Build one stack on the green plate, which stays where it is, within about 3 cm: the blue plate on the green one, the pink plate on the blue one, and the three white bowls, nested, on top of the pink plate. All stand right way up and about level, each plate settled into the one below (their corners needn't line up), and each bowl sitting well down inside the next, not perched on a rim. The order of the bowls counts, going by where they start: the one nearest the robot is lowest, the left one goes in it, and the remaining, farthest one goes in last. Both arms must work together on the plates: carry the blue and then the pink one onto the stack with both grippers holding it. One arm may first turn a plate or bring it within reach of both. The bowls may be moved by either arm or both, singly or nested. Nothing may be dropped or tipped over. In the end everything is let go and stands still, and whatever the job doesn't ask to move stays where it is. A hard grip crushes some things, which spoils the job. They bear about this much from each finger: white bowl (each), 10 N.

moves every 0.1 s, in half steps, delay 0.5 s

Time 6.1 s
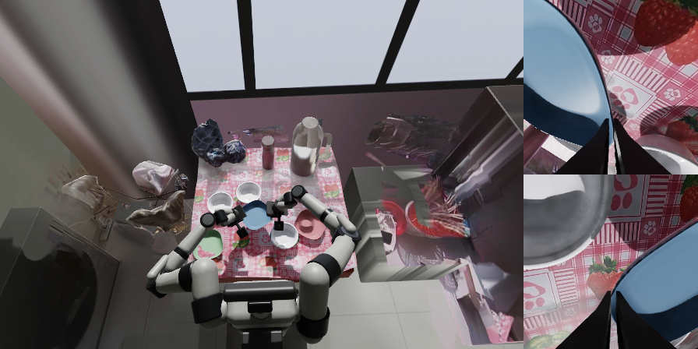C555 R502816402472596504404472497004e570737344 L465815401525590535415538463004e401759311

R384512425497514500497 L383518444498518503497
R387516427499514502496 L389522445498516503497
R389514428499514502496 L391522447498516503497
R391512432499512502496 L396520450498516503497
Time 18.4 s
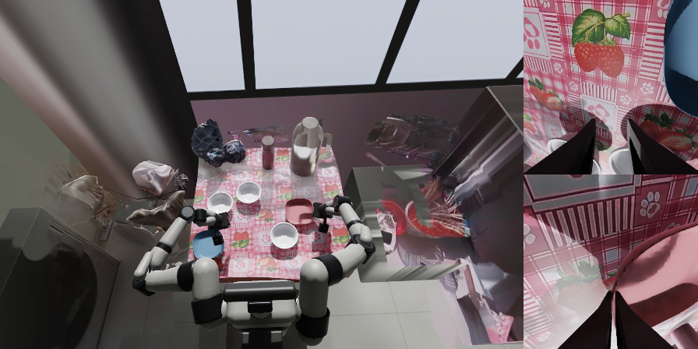C555 R560829413463590523408462502003e581739336 L459813393535592515407537493029e400752316

L634500549498506499500
L636500547
L624504539499506502500
L614508532
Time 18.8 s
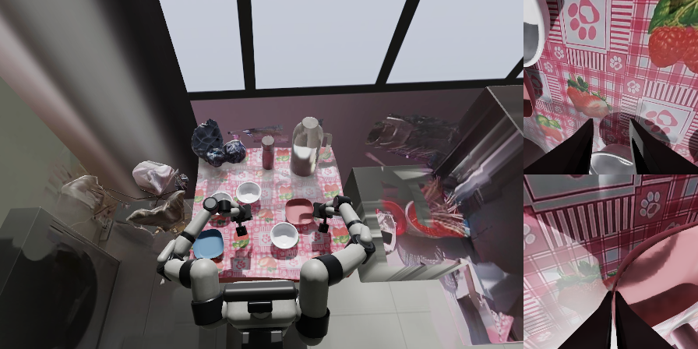C555 R560829413463590523408462502003e581739336 L485814402537592511408538493031e417758330

L583506522
L556500515
L526496509
L509498501
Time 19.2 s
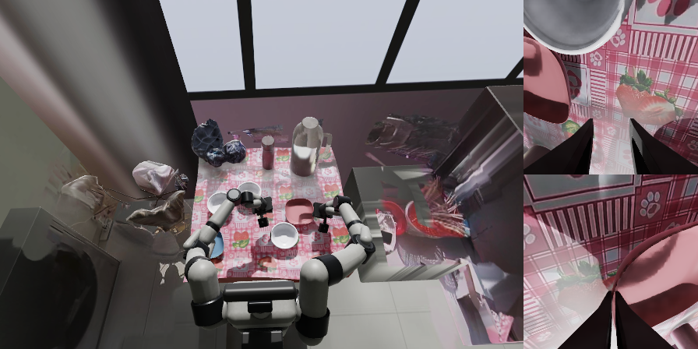C555 R560829413463590523408462502003e581739336 L509817411536593508407537493031e437759342

L503496500
hold
hold
hold
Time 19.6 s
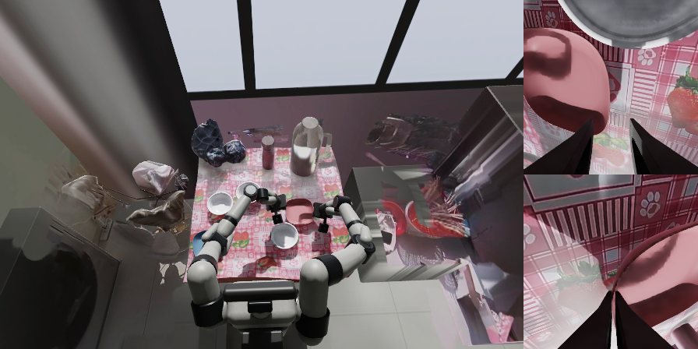C555 R560829413463590523408462502003e581739336 L520819415537593507407537494031e450757346

hold
L509514501
L513530502
L520544500500500497495
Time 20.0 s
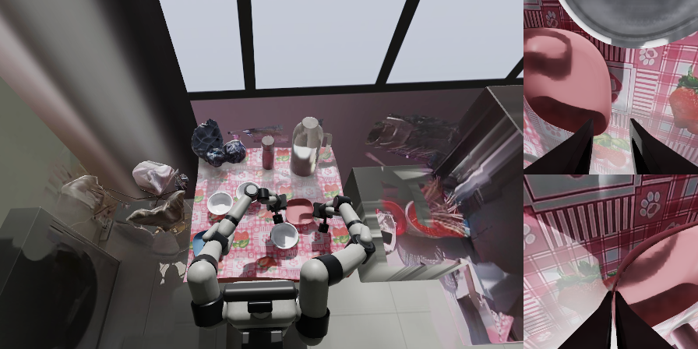C555 R560829413463590523408462502003e581739336 L520819415537593507407537495031e452757347

L524546500501500496495
L521538495498500499494
L518524496
Re507508493 L513508499500500497475
Re507508493 L507500497500502497476
